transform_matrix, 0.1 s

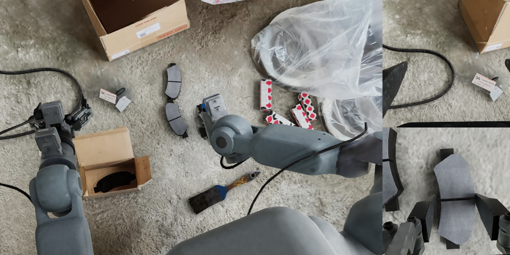R 394 -136 21, 33 0 -94, -2 -100 0, 46. L 539 201 225, 80 -15 -59, -17 -99 2, 101. Camera 108 32 1445, 20 -8 -98, -36 -93 0
right matrix: 0.943 -0.018 0.332 0.394 -0.017 -1.000 -0.005 -0.136 0.332 -0.001 -0.943 0.021; gripper: 0.046
left matrix: 0.579 -0.172 0.797 0.539 -0.089 -0.985 -0.148 0.201 0.810 0.015 -0.586 0.225; gripper: 0.101

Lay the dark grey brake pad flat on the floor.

right matrix: 0.941 -0.018 0.337 0.395 -0.018 -1.000 -0.003 -0.136 0.337 -0.003 -0.942 0.042; gripper: 0.001
